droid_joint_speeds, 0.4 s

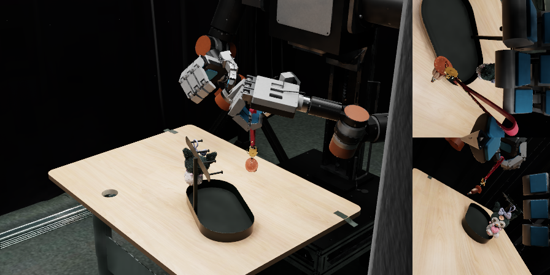R joints 112 -84 -1 66 -96 -88 -6, 351 -104 241, 24 85 -47, -96 28 0, 46, tips -101 -61 139, -107 -122 140, -80 -138 137, -52 -151 132. L joints -109 -68 -64 85 -136 -27 -88, 506 184 274, 0 -39 -92, 95 -29 12, 0, tips -99 74 130, -85 92 119, -48 86 86, -23 101 75. Camera 1582 1262 917, -59 -69 -42, -76 65 0

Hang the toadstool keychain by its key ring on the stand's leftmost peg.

[0.00, 0.00, 0.00, 0.00, 0.00, 0.00, 0.00, 0.65, 0.000, 0.000, 0.000, 0.000, 0.000, 0.000, 0.000, 0.000, 0.000, 0.000, 0.000, 0.000, -0.12, 0.07, 0.01, -0.11, 0.03, -0.08, 0.02, 1.00, 0.000, 0.000, 0.000, 0.000, 0.000, 0.000, 0.000, 0.000, 0.000, 0.000, 0.000, 0.000]
